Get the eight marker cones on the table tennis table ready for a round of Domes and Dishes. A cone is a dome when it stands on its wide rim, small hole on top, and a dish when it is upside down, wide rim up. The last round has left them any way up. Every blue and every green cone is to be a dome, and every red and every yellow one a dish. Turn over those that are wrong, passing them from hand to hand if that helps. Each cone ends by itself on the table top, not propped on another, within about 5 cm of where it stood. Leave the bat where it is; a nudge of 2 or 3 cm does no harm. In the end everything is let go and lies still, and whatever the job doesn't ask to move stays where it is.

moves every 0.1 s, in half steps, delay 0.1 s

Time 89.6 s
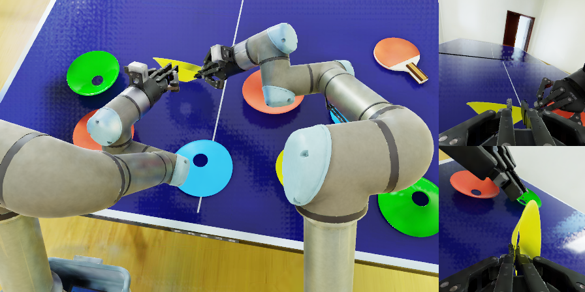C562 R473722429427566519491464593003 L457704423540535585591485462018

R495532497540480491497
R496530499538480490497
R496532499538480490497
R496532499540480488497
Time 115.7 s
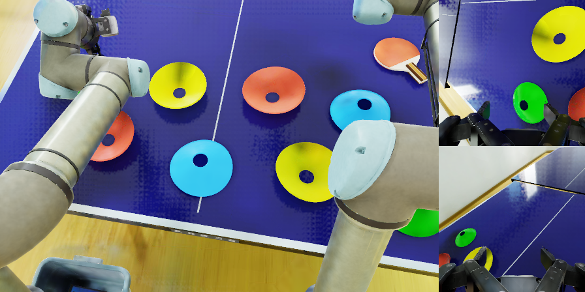C562 R530658460440564549577527559088 L407686432493581558515558420087

L520462463
L504492491
hold
hold
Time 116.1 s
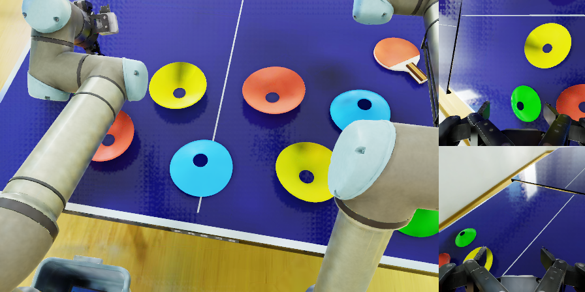C562 R530658460440564549577527559088 L412678425496582557513557419087

hold
hold
hold
hold
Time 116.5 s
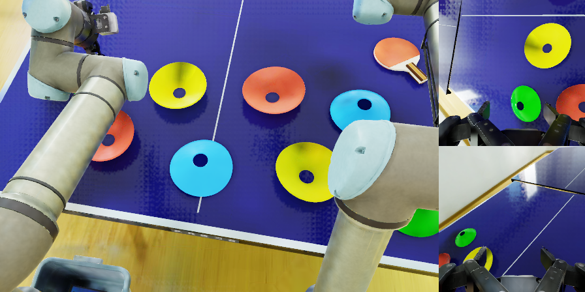C562 R530658460440564549577527559088 L412678425496582557513557419087

hold
hold
hold
hold
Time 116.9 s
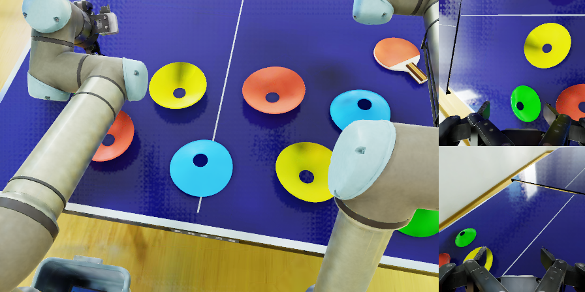C562 R530658460440564549577527559088 L412678425496582557513557419087

hold
hold
hold
hold
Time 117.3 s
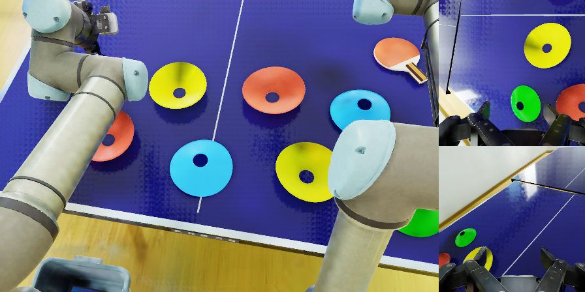C562 R530658460440564549577527559088 L412678425496582557513557419087

done
